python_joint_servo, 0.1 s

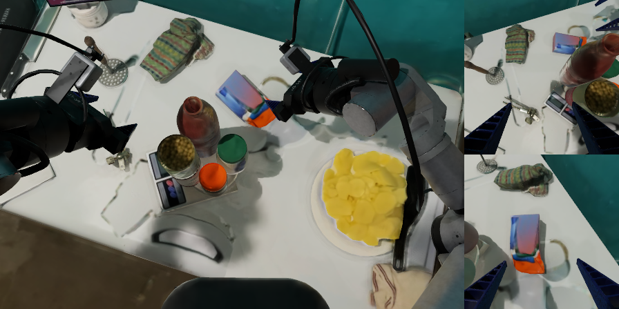R joints -58 -57 39 -93 -78 59 -99, 526 -127 138, 44 51 -74, 75 -66 0, 101. L joints -60 93 -27 -123 96 69 71, 409 199 287, 48 -34 -81, -58 -81 0, 89. Camera 183 -14 910, 23 0 -97, 0 -100 0
right.servo_j([-1.014, -1.000, 0.672, -1.616, -1.364, 1.035, -1.731])
right.gripper.move(0.101)
left.servo_j([-1.051, 1.619, -0.477, -2.142, 1.680, 1.201, 1.241])
left.gripper.move(0.089)

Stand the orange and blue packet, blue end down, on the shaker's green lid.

right.servo_j([-0.986, -0.958, 0.702, -1.631, -1.300, 0.987, -1.701])
right.gripper.move(0.103)
left.servo_j([-1.048, 1.628, -0.476, -2.052, 1.697, 1.213, 1.298])
left.gripper.move(0.090)
